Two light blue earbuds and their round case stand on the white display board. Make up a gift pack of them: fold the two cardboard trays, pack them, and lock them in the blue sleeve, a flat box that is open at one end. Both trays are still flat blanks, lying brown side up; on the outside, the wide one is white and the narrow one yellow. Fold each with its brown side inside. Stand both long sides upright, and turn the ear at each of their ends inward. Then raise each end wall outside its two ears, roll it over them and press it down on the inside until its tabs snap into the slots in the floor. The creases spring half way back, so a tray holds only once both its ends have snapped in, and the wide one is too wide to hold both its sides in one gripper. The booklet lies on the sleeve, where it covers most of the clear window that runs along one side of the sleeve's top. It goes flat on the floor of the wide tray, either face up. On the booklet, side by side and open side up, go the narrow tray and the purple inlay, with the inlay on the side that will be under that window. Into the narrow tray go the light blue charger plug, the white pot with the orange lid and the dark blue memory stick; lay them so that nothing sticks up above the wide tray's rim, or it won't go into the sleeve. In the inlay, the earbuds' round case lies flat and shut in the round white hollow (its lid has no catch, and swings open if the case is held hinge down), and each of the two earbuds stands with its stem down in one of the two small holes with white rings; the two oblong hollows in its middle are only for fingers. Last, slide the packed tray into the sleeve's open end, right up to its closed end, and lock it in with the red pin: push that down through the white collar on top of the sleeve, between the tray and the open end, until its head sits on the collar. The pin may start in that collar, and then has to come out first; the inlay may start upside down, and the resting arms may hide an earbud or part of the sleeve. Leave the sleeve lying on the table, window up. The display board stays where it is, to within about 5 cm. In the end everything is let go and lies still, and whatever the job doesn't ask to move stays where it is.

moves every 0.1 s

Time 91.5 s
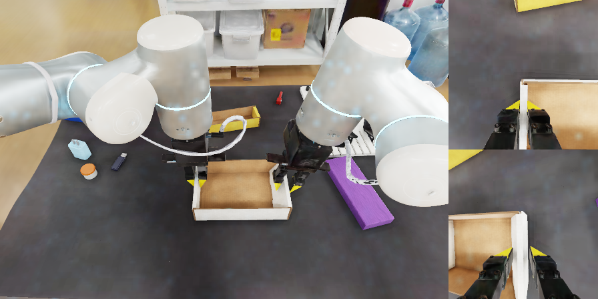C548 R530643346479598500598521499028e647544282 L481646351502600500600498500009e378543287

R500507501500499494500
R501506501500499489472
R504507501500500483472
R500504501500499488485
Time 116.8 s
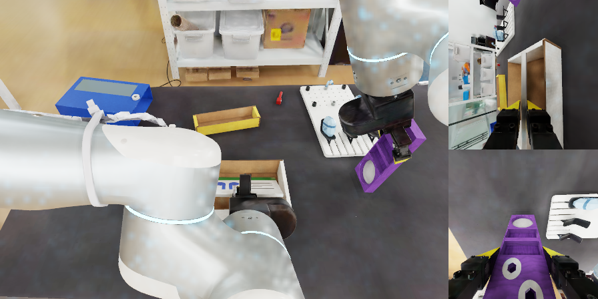C548 R586616353540592501498500600070e654537272 L506635338502562579498579439013e390542292

R506503498499502520490 L497501502484498499514
R505505499500501520490 L495498504484497499508
R506507498500501519490 L494500505484497499509
R505509497499501519490 L495503505485498500500
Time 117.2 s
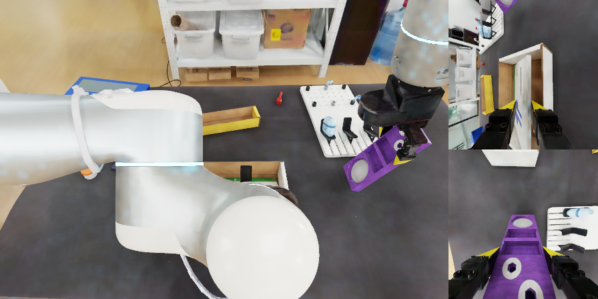C548 R586617353516599501498499600070e664539262 L507635336501576564498565424024e386543292

R504511498499501520490 L495504505484498500500
R505512498499501520490 L496505504484498500500
R506515498499502519490 L497490498491497499500
R505516498499502519490 L496476491497498499500
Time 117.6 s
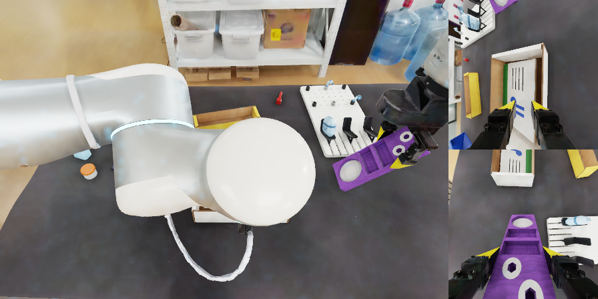C548 R585621353484599501498499600070e673544252 L506634335500588548500548412026e384546292

R504518497498501520490 L499479493
R504519498498501520490 L498489499
R503520499499501520490 L496500501
R502522499498501520490 L496501501
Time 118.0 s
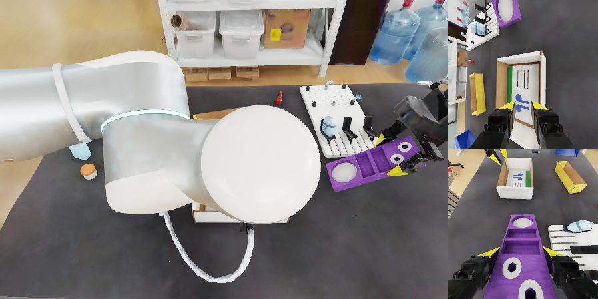C548 R585627353460592500497499600070e678550246 L506630334501587549500549413026e383543290

R502523498498501520490 L497501501
R501523500498502520490 L497501501
R501524499498502521490 L498501501
R500525500498501521490 L498501500
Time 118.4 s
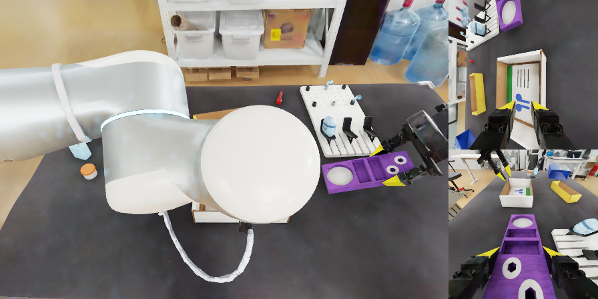C548 R585634352437577499497499600070e683561242 L506630334501587549499549413026e383543290

R501523501498501519490
R500519502499502517490
R500514502499502514490
R500509501499501508490
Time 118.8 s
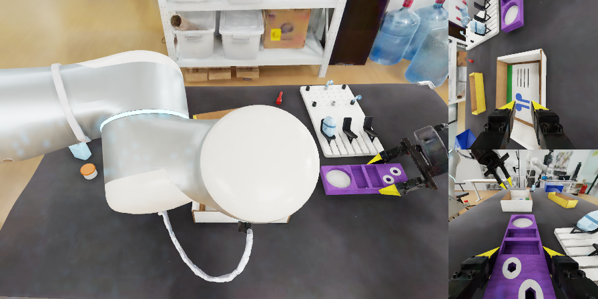C548 R585642352420560499498500600070e686575239 L505630334501587549499549413026e382543290

R500507502500501503490
R499506501
R498507500
R498508499
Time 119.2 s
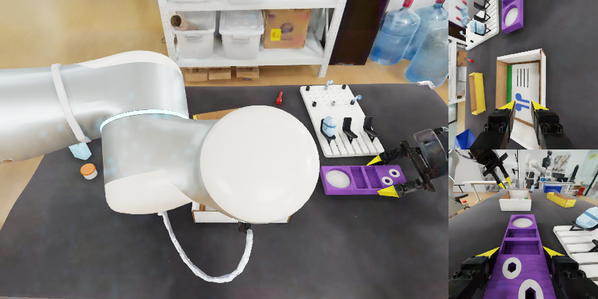C548 R585644352420559500499500600070e686577239 L505630334501587549499549413026e382543290

R498508499
R499508499
R499508499
R499506499
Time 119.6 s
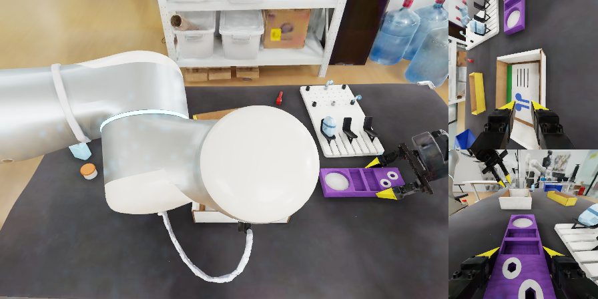C548 R585646352420559499499500600070e686578239 L505630334501587549499549413026e382543290

R499504500499500501514
R499503500499500501513
R499502500500499500510
R499502499
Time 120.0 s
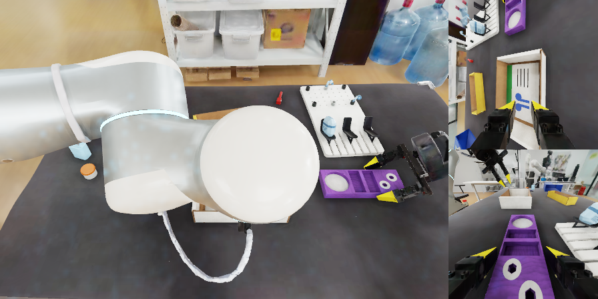C548 R585647352419559499499500600082e686578239 L505630334501587549499549413026e382543290

R499501500
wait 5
R503488500 L499496514498499498500
R507475500 L498492529495498496500
R510467503 L496489537495497495500
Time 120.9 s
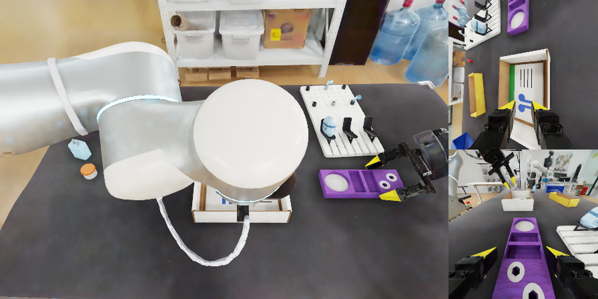C548 R585644351419559497497501600082e686577239 L505629337502589545499545411026e381544290

R508462507504501500500 L496493540495496495500
R503460508506501501500 L497497539495497495500
R500459507507500501500 L497499540494497494500
R496465516507499500500 L497500541494497494500
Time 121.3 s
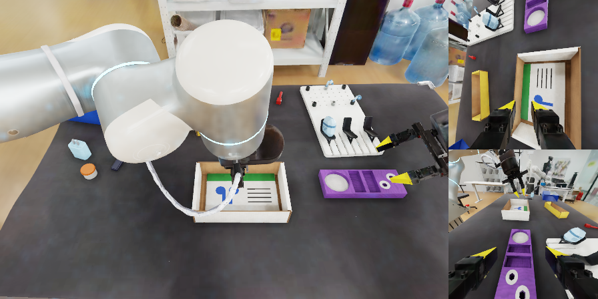C548 R586631354419558501498495600082e687573237 L504627351507592539504539408026e379549291

R493471525507499500500 L497500542494497494500
R491475529507499501500 L497500540495497494500
R489484533507499501500 L497500540495496494500
R489491537507499501500 L498500540494497494500
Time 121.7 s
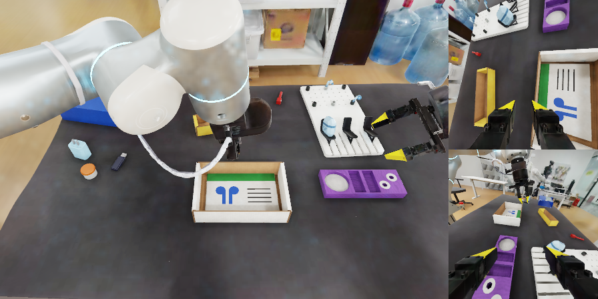C548 R584622364419558505496486599082e685573243 L502627365512594532509531405026e379555293

R487497538506499501500 L498500540494497494500
R487501538506499501500 L498500540495497494500
R487502538506499501500 L498501540495497495500
R487502537506500501500 L498501540494497495500
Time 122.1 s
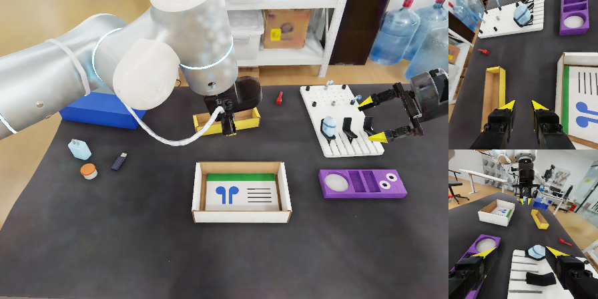C548 R579621380418556510495476597082e679579255 L500627381518595524513522403026e383563297

R489512533506500501500 L498500540494497494500
R490522527506499501500 L499499541494497494500
R491528523505499501500 L500499539494497495500
R494518513 L501499540495497495500
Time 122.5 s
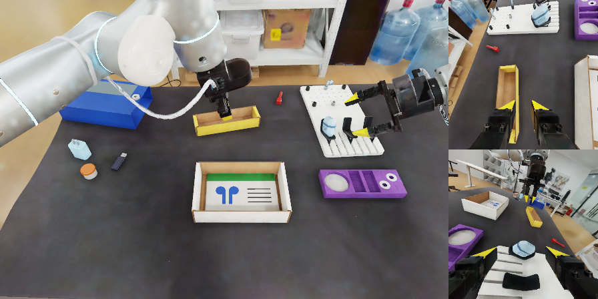C548 R576629390417555513494468594082e675585262 L498628395524596517516513402026e389568300

R497507505 L502499538495497494500
R500499502 L502500535495497495500
R501498501 L502501525497498496500
L504504518497499497500
